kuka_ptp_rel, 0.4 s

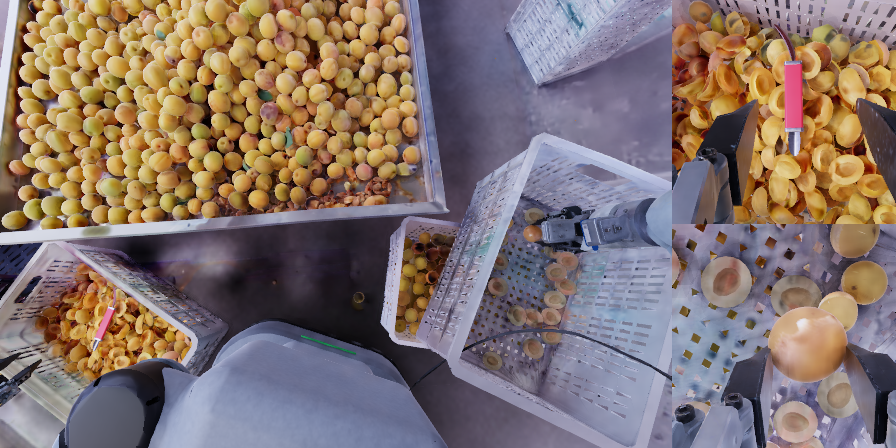R joints -105 -30 53 94 24 11 -61, 447 -377 427, 5 14 -99, 90 43 11, 37. L joints 156 -76 -102 -82 -40 -6 72, -152 638 402, 54 0 -84, 1 -100 0, 50. Camera 209 29 1146, 17 5 -98, 29 -96 0

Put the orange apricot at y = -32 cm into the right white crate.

R: PTP_REL {A1 -0.52, A2 0.21, A3 -0.27, A4 0.13, A5 -0.15, A6 -1.00, A7 0.97}
R: GRIP(53.2)
L: GRIP(50.3)
